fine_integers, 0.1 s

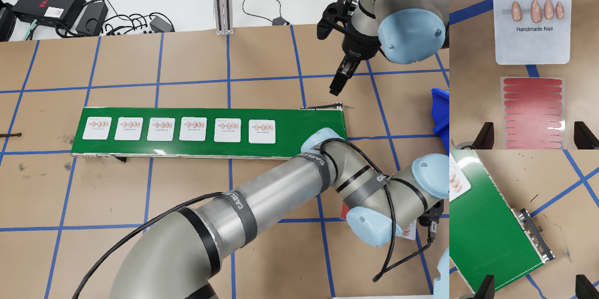R 612 -290 210, 0 1 -100, 82 -57 -1, 83. L 328 -358 21, 0 0 -100, -95 32 0, 79. Camera 173 -22 811, 41 4 -91, -2 -100 -5
61182,-28966,20987,-27765,-14529,-59,8251,32827,-35843,2147,18360,-25448,39,7927

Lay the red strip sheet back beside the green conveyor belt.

61172,-28959,20979,-27784,-14513,-47,8274,32847,-35740,858,18360,-25466,-1,7904
